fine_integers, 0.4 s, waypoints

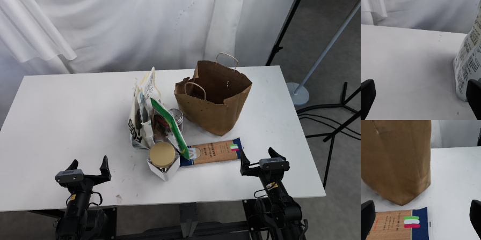R 180 -285 166, 95 7 -29, 5 -100 -7, 100. L 182 304 178, 96 1 -28, 3 -100 6, 100. Camera -100 -9 905, 51 -1 -86, -6 -100 -2
18001,-28524,16613,-24596,-43,-18111,9980,18219,30405,17829,24889,968,18629,9980

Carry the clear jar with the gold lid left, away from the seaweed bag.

18083,-19929,19189,-21874,-4181,-16230,9030,18265,26865,16881,26565,-2504,14918,9980
